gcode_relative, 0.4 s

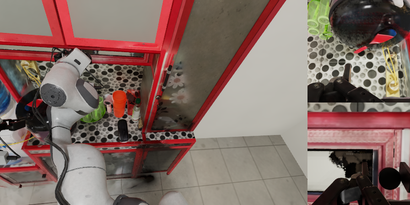R 665 149 577, 96 -2 -29, 2 100 -1, 44. L 417 379 436, 70 -6 -71, 8 100 0, 88. Camera -2 -12 1095, 59 -21 -78, -13 -98 17

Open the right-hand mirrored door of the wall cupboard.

T1 G91 G1 X-1.0 Y1.0 Z-0.6 A-0.3 B-0.1 C0.3 S0.0
T2 G91 G1 X0.0 Y0.0 Z0.0 A0.1 B0.0 C-0.1 S87.6
